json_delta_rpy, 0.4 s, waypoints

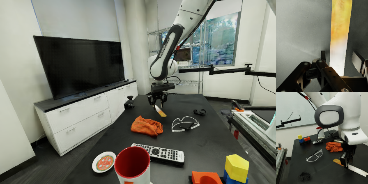R 507 -252 22, -1 0 -100, 89 46 -1, 52. Camera 425 455 360, 28 -92 -28, -96 -25 -12

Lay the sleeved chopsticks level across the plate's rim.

{"arm": {"position": {"x": 0.0, "y": -2.3, "z": -11.7}, "rotation": {"roll": 0.1, "pitch": -0.3, "yaw": -0.1}, "grip": 0.59}}
